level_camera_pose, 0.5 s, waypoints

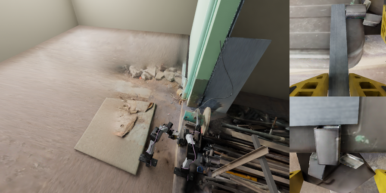R 464 1520 774, 0 100 1, 94 0 -34, 86. L 383 1513 878, 71 67 -22, -34 5 -94, 23. Camera 1739, 0 68 73, 100 0 0
R616880443500600501594500466086 L596878469571567478466505406023

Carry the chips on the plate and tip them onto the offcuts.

R614880444501600501594500466070 L591872481571567479466506406005
